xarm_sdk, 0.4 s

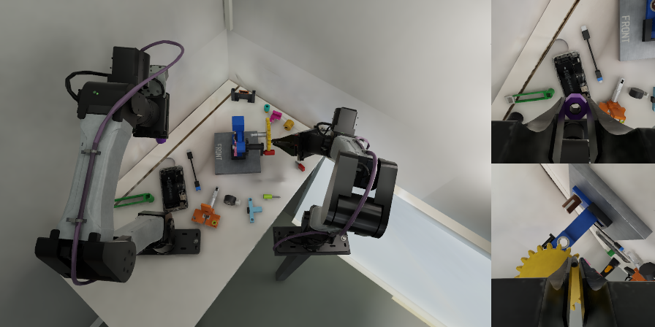R 266 -121 105, 50 68 -53, -71 -4 -71, 8. L 210 185 241, 50 -5 -86, -9 -100 0, 23. Camera -192 -8 837, 47 -2 -88, -2 -100 1
right.set_servo_cartesian([265.8, -120.6, 105.3, -127.0, 27.7, -55.3])
right.set_gripper_position(77)
left.set_servo_cartesian([209.6, 185.2, 240.8, 179.9, -30.4, -5.2])
left.set_gripper_position(229)

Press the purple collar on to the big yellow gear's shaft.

right.set_servo_cartesian([283.9, -120.5, 84.5, -124.2, 28.5, -53.6])
right.set_gripper_position(0)
left.set_servo_cartesian([209.7, 185.2, 241.0, 179.9, -30.4, -5.2])
left.set_gripper_position(98)
